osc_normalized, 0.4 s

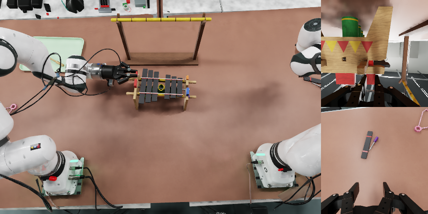R 421 -720 154, -4 -43 -90, -99 11 -1, 57. L 445 150 149, -10 -99 0, 99 -10 0, 20. Camera -90 16 1039, 36 1 -93, -3 -100 -2

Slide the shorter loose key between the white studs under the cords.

[0.100, -0.426, -0.218, -0.040, 0.009, -0.201, -0.27, 0.000, 0.000, 0.000, 0.000, 0.000, 0.000, 1.00]
